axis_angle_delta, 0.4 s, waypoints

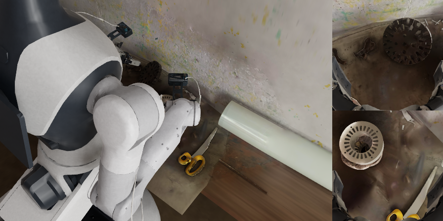R 381 -89 161, 59 47 -65, 64 -77 1, 126. L 453 241 169, 80 -12 -58, -16 -99 -2, 126. Camera -308 -610 1114, 50 43 -75, 66 -75 0

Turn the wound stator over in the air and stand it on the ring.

right position: -1.7 6.3 -3.0; rotation: -0.05 0.25 0.97 5.5
